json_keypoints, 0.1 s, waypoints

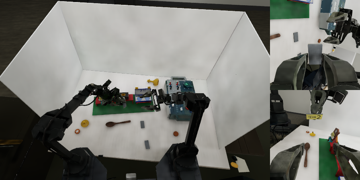R 328 -87 208, -6 100 -7, 99 7 10, 66. L 303 37 255, -7 -76 -65, 5 -65 76, 27. Camera -167 -8 1059, 57 -4 -82, -6 -100 1
{"right": {"points": [336.0, -206.6, 216.1, 286.0, -90.1, 203.5, 370.8, -84.1, 212.3]}, "left": {"points": [312.4, 127.8, 332.7, 304.6, 21.2, 273.2, 302.2, 51.9, 237.2]}}

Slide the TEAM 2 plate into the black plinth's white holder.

{"right": {"points": [336.0, -205.9, 216.0, 284.8, -89.8, 202.7, 370.6, -83.3, 211.2]}, "left": {"points": [315.8, 127.8, 336.8, 308.1, 30.3, 266.6, 307.4, 43.3, 251.4]}}
